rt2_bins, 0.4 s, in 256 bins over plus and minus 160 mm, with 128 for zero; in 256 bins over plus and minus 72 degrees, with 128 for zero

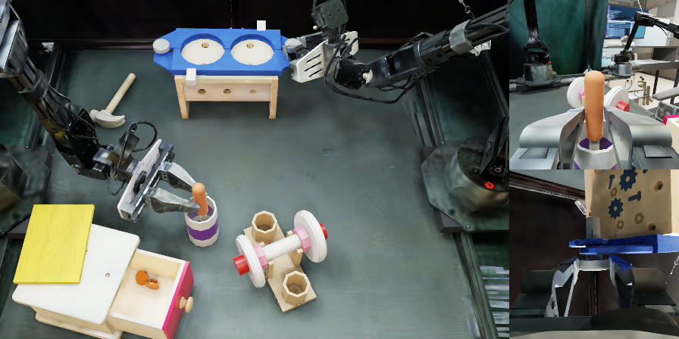R 263 -118 158, 76 56 -33, -59 81 3, 31. L -77 64 123, -39 -92 1, -92 39 0, 20. Camera -500 -11 857, 55 -3 -84, -2 -100 2

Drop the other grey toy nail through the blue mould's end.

0 128 129 129 128 128 128 63 128 128 128 128 128 128 63
